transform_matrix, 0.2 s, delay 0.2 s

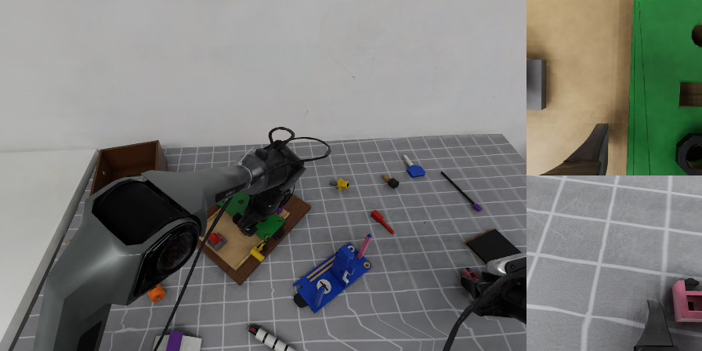R 228 -358 25, 69 15 -71, 20 -98 -1, 38. L 381 65 34, 17 19 -97, 75 -66 0, 86. Camera 11 38 597, 66 2 -75, 0 -100 -3
right matrix: 0.697 0.199 0.689 0.228 0.134 -0.980 0.148 -0.358 0.705 -0.011 -0.709 0.025; gripper: 0.038
left matrix: 0.638 0.751 0.169 0.381 0.726 -0.660 0.193 0.065 0.257 -0.001 -0.966 0.034; gripper: 0.086

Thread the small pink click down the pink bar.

right matrix: 0.692 0.195 0.695 0.238 0.138 -0.981 0.137 -0.361 0.709 0.001 -0.706 0.018
